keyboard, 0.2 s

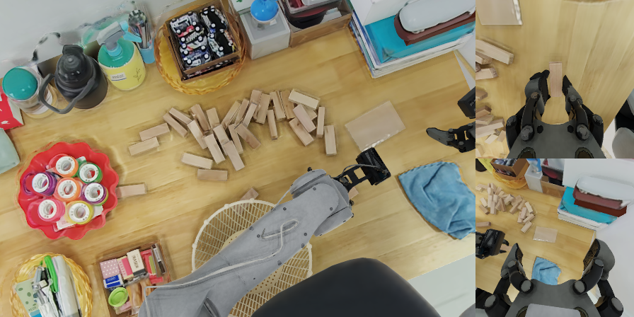R 402 1047 334, -52 56 65, 77 -2 63, 121. L 223 1228 193, 33 93 19, 51 0 -86, 22. Camera 1275, 0 98 22, 100 0 0

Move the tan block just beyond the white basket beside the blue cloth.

L> d1 f8 x14
